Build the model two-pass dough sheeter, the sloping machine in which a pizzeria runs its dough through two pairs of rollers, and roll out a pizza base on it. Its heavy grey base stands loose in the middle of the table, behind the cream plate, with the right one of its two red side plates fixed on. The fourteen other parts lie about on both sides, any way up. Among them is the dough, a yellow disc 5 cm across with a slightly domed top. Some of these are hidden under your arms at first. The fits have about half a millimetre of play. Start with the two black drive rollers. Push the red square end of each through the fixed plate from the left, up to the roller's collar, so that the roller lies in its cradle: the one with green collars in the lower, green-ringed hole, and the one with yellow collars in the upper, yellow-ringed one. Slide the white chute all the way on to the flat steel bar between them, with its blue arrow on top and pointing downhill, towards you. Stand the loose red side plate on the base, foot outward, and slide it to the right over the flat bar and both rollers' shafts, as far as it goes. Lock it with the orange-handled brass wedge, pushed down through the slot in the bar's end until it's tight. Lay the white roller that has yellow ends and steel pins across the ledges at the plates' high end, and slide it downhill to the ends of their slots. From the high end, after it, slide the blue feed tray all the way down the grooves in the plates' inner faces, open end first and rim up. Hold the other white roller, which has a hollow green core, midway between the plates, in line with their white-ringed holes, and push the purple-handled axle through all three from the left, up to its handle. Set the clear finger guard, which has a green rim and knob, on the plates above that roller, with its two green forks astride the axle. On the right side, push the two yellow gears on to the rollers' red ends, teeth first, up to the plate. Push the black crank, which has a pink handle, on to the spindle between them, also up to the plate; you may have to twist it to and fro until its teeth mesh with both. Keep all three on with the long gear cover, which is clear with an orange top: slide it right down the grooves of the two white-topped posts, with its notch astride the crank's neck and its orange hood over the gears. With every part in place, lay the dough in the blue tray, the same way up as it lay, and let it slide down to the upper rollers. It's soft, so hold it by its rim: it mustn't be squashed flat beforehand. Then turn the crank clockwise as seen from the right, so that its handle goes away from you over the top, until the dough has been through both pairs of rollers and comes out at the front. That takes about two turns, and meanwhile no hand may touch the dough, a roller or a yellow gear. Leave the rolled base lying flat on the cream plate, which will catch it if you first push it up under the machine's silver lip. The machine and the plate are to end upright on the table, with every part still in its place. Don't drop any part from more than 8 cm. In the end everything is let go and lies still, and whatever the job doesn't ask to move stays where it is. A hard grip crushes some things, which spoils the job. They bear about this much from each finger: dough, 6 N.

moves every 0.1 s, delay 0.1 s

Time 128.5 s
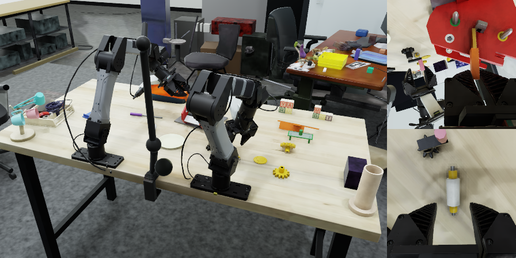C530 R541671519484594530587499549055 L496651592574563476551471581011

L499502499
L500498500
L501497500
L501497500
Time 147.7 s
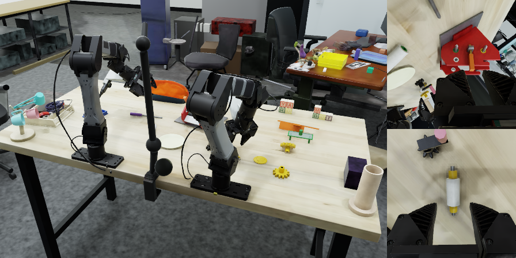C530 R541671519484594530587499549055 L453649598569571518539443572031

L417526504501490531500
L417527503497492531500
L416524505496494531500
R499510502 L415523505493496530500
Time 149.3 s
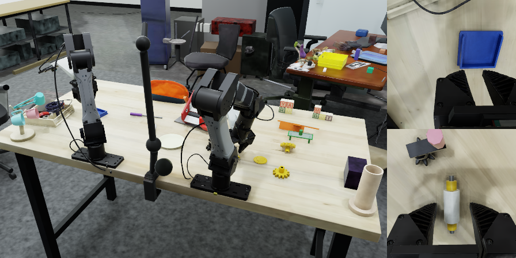C530 R540682522483594531586499550055 L381665602500600508552493585031

R499503498 L498521490492500501500
R500502498 L498521490492500501500
L498521490492500501500
L498518492493500501500
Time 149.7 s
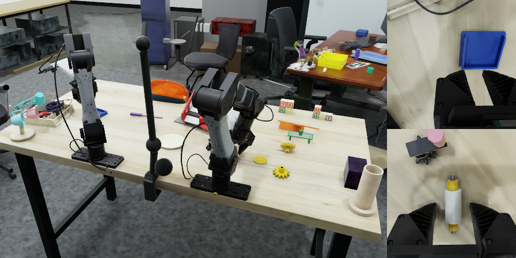C530 R540683521484594530587499550055 L381668601500600504552497585031

L499510496496500501500
L499503499
hold
hold
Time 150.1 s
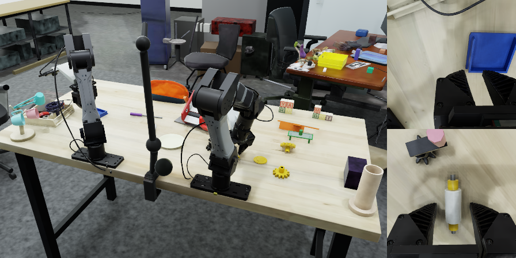C530 R540683521484594530587499550055 L380670599499600500552500586031

hold
hold
L502510501501500499500
L503520502
L504527499
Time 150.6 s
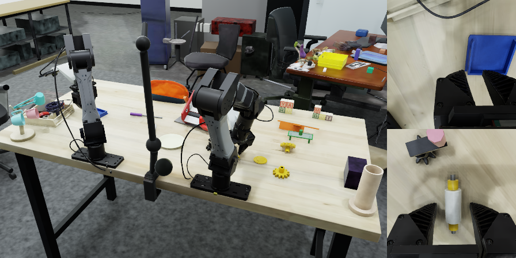C530 R540683521483594530587499550055 L380673600498600502552499586031

L504529498
L504525498
L504519498
L504510499
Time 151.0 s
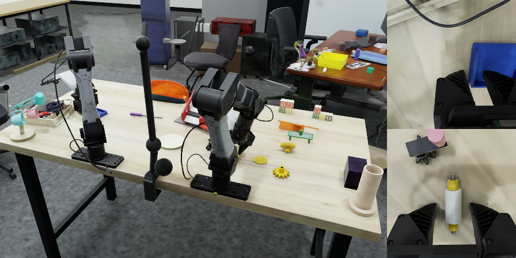C530 R540683521483594530587499550055 L380682600499600501552500586031

L504504500
L503501500
L503500501
L503500501
L503500501
L503500501
L503500501
L503500501
L503500501
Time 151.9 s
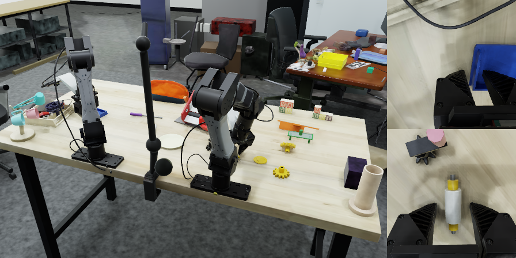C530 R540683521483594530587499550055 L380683600499600501552499586031

L502500500
hold
hold
hold
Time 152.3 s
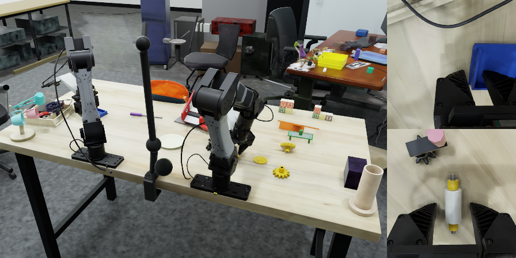C530 R540683521483594530587499550055 L381683600500600501552499585031

R500500500500500500460 L500500500500500500469
R500500500500500500460 L500500500500500500469
R500500500500500500466 L500500500500500500489
R500500500500500500476
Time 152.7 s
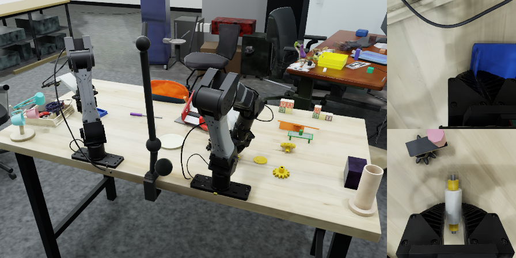C530 R540683521483594530587499550025 L381683600500600501552499585003

R500500500500500500476
R500500500500500500476
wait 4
R501485502501500499490 L500484502501500500497
R502471504503500498490 L500468503503500500497
R508457513503498497490 L505465504504509501497
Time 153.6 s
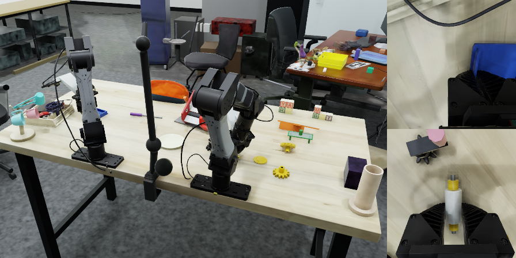C530 R539682519481595526587503550025 L382682597502600497552501585004

R516446526506495494490 L510466507506517502497
R522436539507492492490 L517471506507529502497
R522434543506489491490 L520476503507536502497
R518434553506488491490 L522481500506542502497
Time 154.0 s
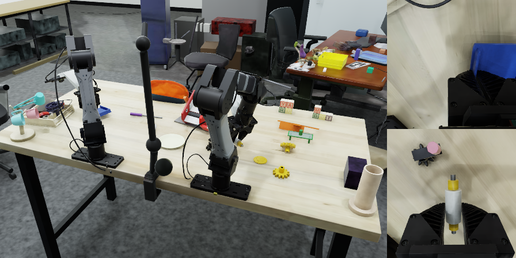C530 R543665527484595528584498554025 L387677597501600499569500573004

R513435560507488490490 L524486497505545502497
R502443567506489490490 L524488497505547502497
R495449570506490491490 L524488497505548502497
R487458572506491492490 L524487496505548502497
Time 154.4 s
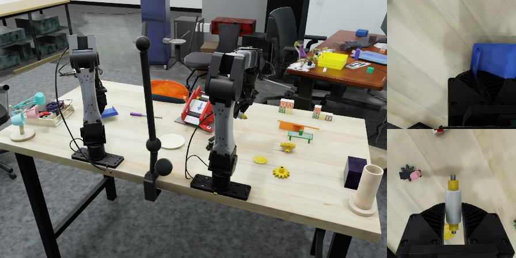C530 R544648549487594531574488566025 L395676594501600499593499536004

R483463572506493492490 L525487496505548502497
R476468571506493492490 L525487496505548502497
R473470571506494492490 L524487497505548501497
R465476566507493492490 L524488497505548501497
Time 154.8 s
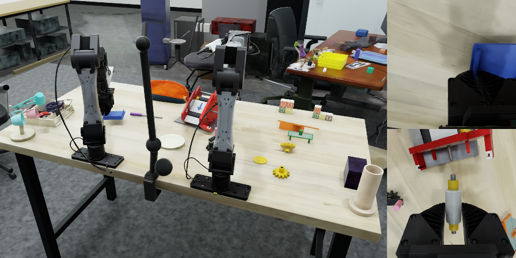C530 R536639573490593534564480574025 L404675592501600499599499489004

R459481562509492492490 L524488496505548502497
R454490547509491492490 L525489495504548502497
R453497537509491493490 L524488495504548502497
R470507530508495494490 L523489494504548501497
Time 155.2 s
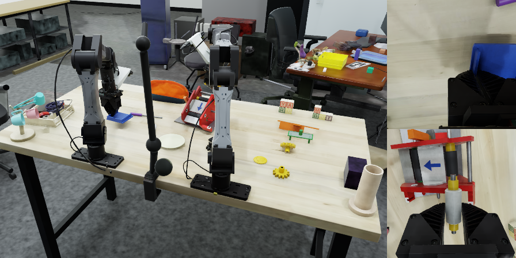C530 R519639590491592539553471580025 L413675589501600499583498444004

R487514528506498496490 L523489492504548502497
R502518521503501497490 L523490491503548501497
R509524514499503498490 L523491491503547501497
R509521510498502498490 L522492492502547501497
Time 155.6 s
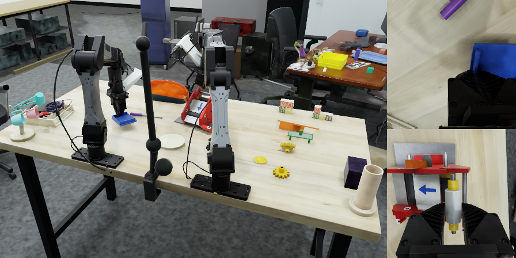C530 R514644598491589544549465580026 L421674587501600499548498412004

R509516509 L523492492502547501497
R508508506 L524492493503547501497
R507504504 L524492494503547500497
R506502503 L523492493503546500497
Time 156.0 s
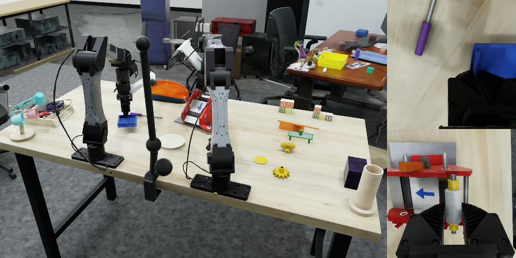C530 R515647599492590543550466580026 L429675584500600498503498400004

R506501503 L523491494503545500497
R506501503 L521492494504542500497
R506501503 L519492496504539500497
R506501503 L514499497504531500497
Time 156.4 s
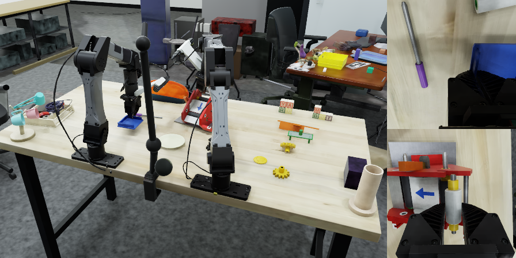C530 R516648599492590543550466580026 L437675581499600498461498408004

R504500502 L511505499503525499497
R502498502 L505511500503516499497
R500498501 L502515501502509500497
L500510500501505500497
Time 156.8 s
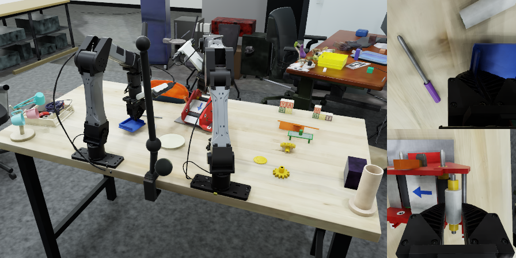C530 R517648600494590543550466579026 L440679581500600500445500417004

L500504500500503500497
hold
R500498501
R500498501
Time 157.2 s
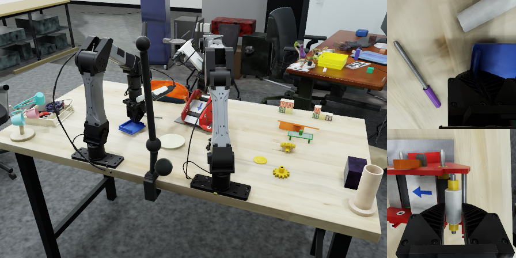C530 R517648600494590543550466579026 L440680581500600500444500417004

R499498500
R500498501
hold
R500498501
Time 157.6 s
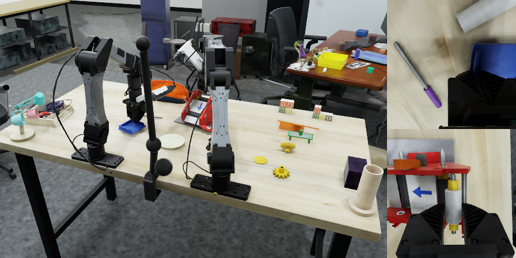C530 R517648600494590543550466579026 L440680581500600500442500418004

R500498501
R500498501
R499498501
hold
hold
